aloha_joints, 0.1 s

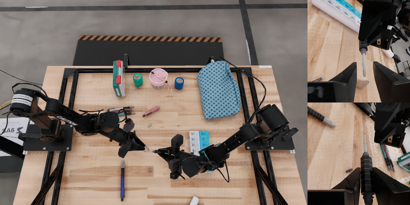R joints 27 112 47 34 44 -23, -86 -14 90, 36 86 -38, 74 -2 67, 13. L joints -2 95 26 45 18 -37, -67 64 108, -33 -86 -39, -77 1 64, 17. Camera -305 5 1044, 43 1 -90, 0 -100 -1
[-0.040, 1.650, 0.450, 0.790, 0.308, -0.647, 0.22, 0.473, 1.957, 0.817, 0.593, 0.775, -0.402, 0.17]

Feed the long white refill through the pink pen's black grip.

[-0.042, 1.647, 0.445, 0.791, 0.305, -0.646, 0.23, 0.473, 1.957, 0.817, 0.593, 0.775, -0.402, 0.00]
